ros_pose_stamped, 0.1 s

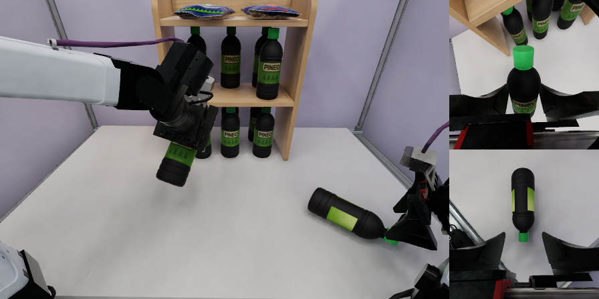R 185 -354 81, 50 59 -63, 77 -64 0, 87. L 332 97 184, 80 -7 -60, -24 -95 -21, 65. Camera -137 7 459, 84 0 -54, 0 -100 1
right_pose: {position: {x: 0.1854, y: -0.3543, z: 0.0809}, orientation: {x: -0.818, y: -0.382, z: -0.391, w: 0.181}}
right_gripper: {position: 0.0867}
left_pose: {position: {x: 0.3319, y: 0.0973, z: 0.1845}, orientation: {x: -0.881, y: 0.159, z: -0.444, w: 0.040}}
left_gripper: {position: 0.0653}

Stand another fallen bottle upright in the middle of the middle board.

right_gripper: {position: 0.0870}
left_pose: {position: {x: 0.3631, y: 0.0742, z: 0.2389}, orientation: {x: -0.835, y: 0.120, z: -0.536, w: 0.038}}
left_gripper: {position: 0.0245}
